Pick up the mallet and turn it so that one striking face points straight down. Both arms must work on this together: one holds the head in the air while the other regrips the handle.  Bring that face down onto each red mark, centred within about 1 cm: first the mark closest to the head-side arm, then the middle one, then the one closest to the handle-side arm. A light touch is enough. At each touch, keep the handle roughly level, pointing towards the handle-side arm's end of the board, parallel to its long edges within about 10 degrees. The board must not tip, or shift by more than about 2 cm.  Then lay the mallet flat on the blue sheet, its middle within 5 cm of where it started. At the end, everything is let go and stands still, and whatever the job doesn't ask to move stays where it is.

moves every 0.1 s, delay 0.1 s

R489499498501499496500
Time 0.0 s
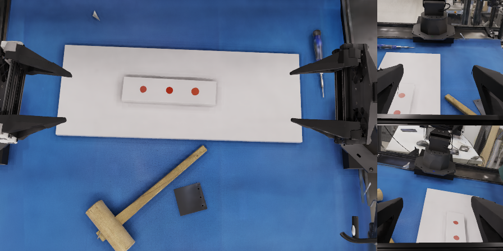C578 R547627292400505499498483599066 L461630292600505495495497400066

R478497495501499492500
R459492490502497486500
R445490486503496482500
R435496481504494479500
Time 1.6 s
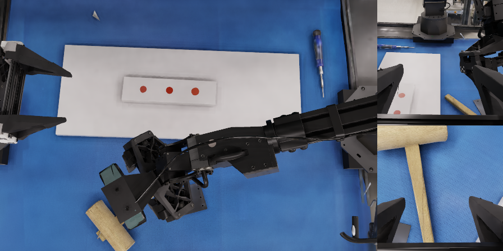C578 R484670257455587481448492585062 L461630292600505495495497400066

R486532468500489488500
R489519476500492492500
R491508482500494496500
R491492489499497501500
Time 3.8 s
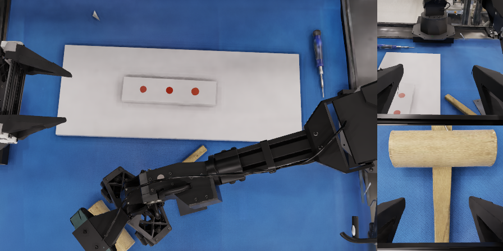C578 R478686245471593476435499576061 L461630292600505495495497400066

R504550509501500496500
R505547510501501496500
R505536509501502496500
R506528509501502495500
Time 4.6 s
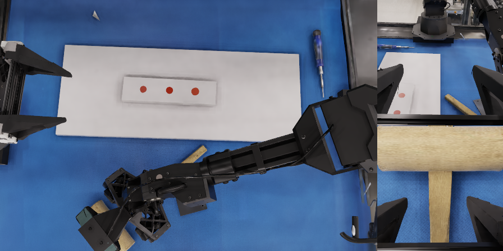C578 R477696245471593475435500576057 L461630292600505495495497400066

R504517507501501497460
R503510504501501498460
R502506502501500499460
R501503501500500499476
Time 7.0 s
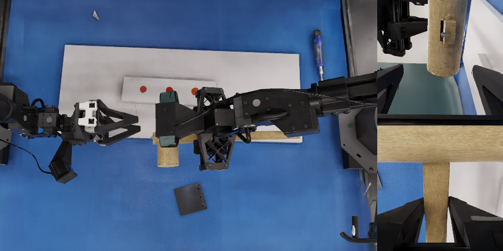C578 R513677285472596499498501600020 L485672289600504499496600497066

R499491506500503502490 L503496498502500497500
R498492501 L501494498
R498492500 L501493498
R498492500 L501493497
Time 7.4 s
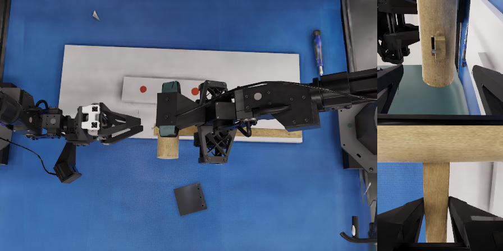C578 R513677287472596500503501600020 L485674290600503499497600502066

R497492500 L501493497
R498494500 L501493497
R498496501 L500494498
R498497500 L500494499
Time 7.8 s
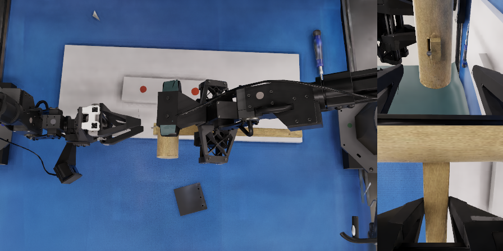C578 R513675287471596500503501600020 L486673289600503499497600502066

R499498500 L500496499
R499498501
R499498501
hold
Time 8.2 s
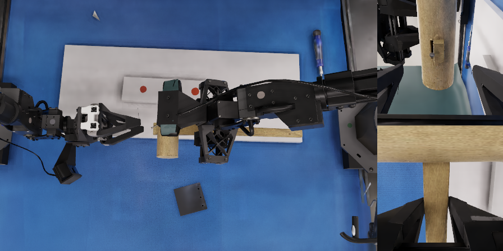C578 R513675288470596500503501600020 L486672289600501498499600501066

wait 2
L511500500499501501500
L522499499
L534499499499500502500
L541499501499499503500
L537499501
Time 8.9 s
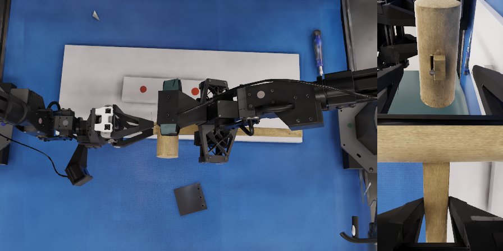C578 R513675288470596500503501600020 L494672287600503497497600500066

L531499502499499502500
L518500503
L509502504
L504504504
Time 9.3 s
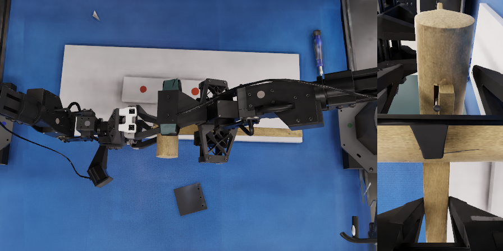C578 R513675288470595500503501600020 L502671287600504497496600498066

L502504504
L502504504
L502504504
L501504503500500501460
L501503501500500500460
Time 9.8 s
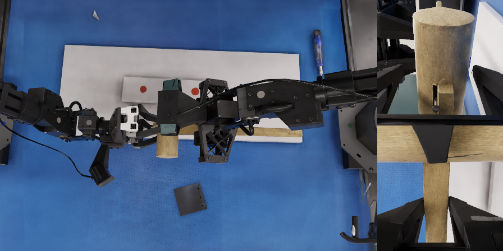C578 R513675288470595500503501600020 L503671287600505498495600498059

L500501501500500500460
L500499500500500500462
L500499500500500500462
L500500500500500500462
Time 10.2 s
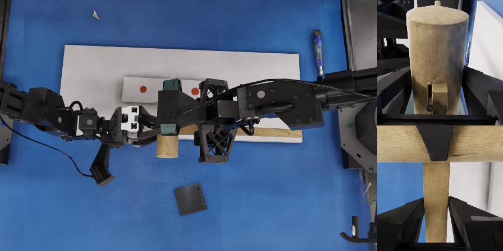C578 R513675288470595500503501600020 L503672288600505498495600498039

R500500499500500500523
R500500500500500500523
R499500500500500500518
hold
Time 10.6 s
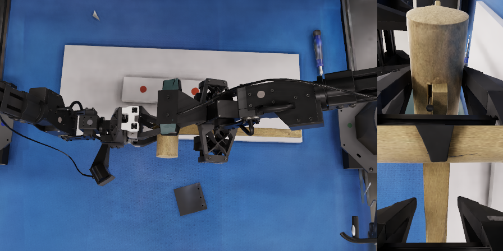C578 R513674288470595500503501600040 L503672288600505498495600498039

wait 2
R501502499
R501503500501500504500 L500499500484500500490
R500504499501500509500 L500499500468499501490
R502507498501500515500 L500499501451499501490
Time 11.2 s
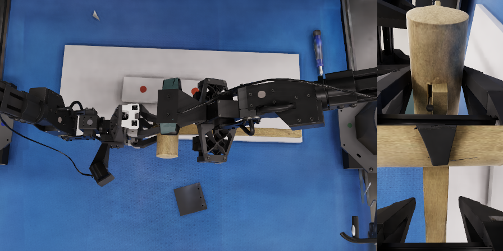C578 R512674288466594501503500600041 L503672288600505498494599485039

R503509497500500519500 L500499500441499501490
R504508496500499517500 L500499500437498502490
R505508496501499513500 L500499500436498502490
R505507496501499506500 L500499500442499502490
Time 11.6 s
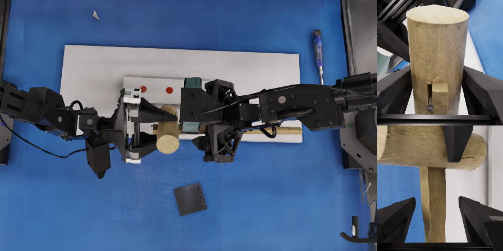C578 R511675288447585502504501600041 L503672288600505498495560420039

R505506496 L500499500448499501490
R505505496 L500499500466499501490
R505506497 L500499500481500500490
R505506497 L500499500492500500490
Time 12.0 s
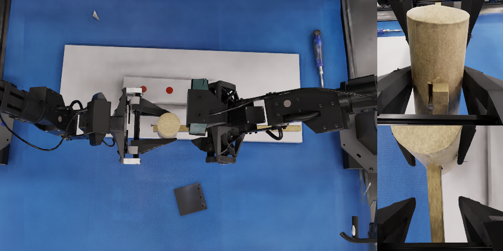C578 R511675288443582502504500600041 L503672288600505498498505400039

R505506497 L500499500
R504504497500500499460
R502503498500500499460
R502502500500500500473
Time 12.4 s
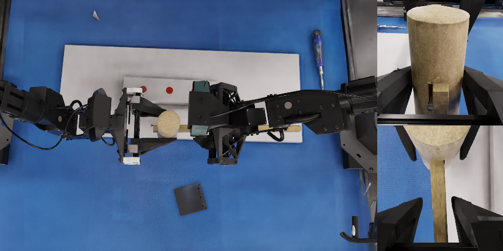C578 R512676288444583502504500600019 L503672288600505498498499400039

R501501500500500500491
R501501500500500500491
R501501500500500499491
L500499501501500500520
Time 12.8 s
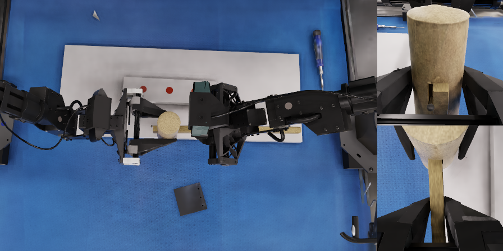C578 R512677288444583502503500600010 L503672288600505497498499400039

L500499500501500500520
L500499501501500500518
hold
hold
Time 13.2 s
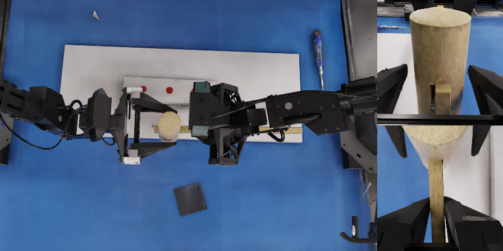C578 R513677288445583502504500600010 L503672288600505498498500400058

L500499498
hold
L489499499
L478500499
R499499510 L464501500500500500506
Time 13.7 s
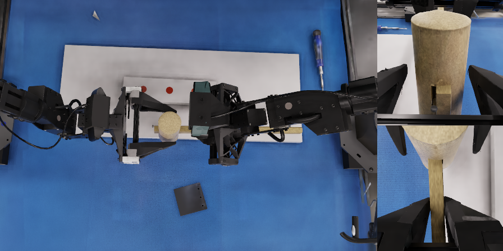C578 R513677288445583502504500600010 L502671288600505498498500400058

R499499520 L454503500500500501506
R498499537 L459503499500501501506
R496499550499503501491 L467503499
R486499553498504501491 L480504499
